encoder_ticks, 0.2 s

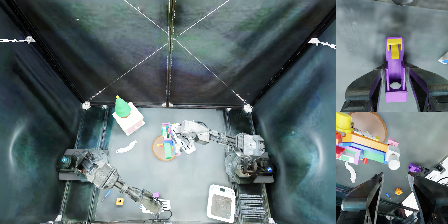R joints -9 13 -34 4 110 143, 44 -56 333, -5 3 -100, -86 -50 3, 35. L joints -29 33 -4 3 62 52, -211 59 18, 6 1 -100, -12 99 1, 27. Camera -217 19 1256, 44 -1 -90, 1 -100 2
1949,2191,1656,2091,3298,3676,35,1715,2427,2005,2078,2758,2635,27

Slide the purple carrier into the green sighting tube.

1949,2191,1656,2091,3298,3676,36,1714,2427,2002,2077,2757,2636,0
